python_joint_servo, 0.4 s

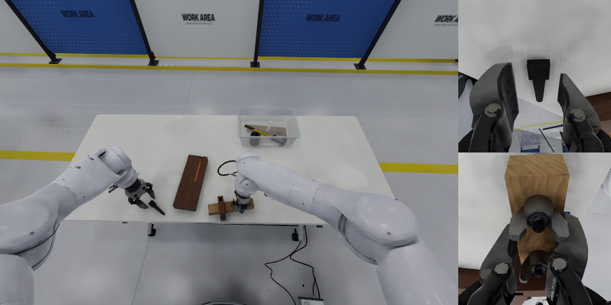R joints -8 -82 -12 -61 154 40 -59, 438 -18 48, -3 8 -100, -99 -17 2, 37. L joints 6 -53 28 -42 -59 41 -57, 450 360 24, -16 -21 -97, 81 -59 -1, 37. Camera 174 14 808, 56 2 -83, 3 -100 -1
right.servo_j([-0.139, -1.424, -0.210, -1.062, 2.689, 0.701, -1.032])
right.gripper.move(0.037)
left.servo_j([0.097, -0.921, 0.486, -0.730, -1.028, 0.723, -0.993])
left.gripper.move(0.037)

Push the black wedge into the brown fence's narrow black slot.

right.gripper.move(0.000)
left.servo_j([0.126, -0.948, 0.483, -0.678, -1.033, 0.700, -0.999])
left.gripper.move(0.036)
